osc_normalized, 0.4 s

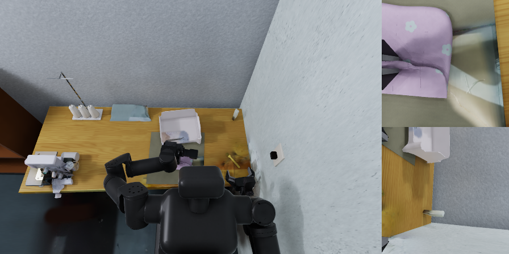R 257 -220 177, 96 15 -24, 15 -99 -1, 107. L 337 104 34, 0 -7 -100, -99 13 0, 10. Camera -131 35 1338, 48 0 -88, 1 -100 1

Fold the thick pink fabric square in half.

[0.000, 0.000, 0.000, 0.000, 0.000, 0.000, -1.00, 0.000, 0.000, 0.000, 0.000, 0.000, 0.000, 0.54]
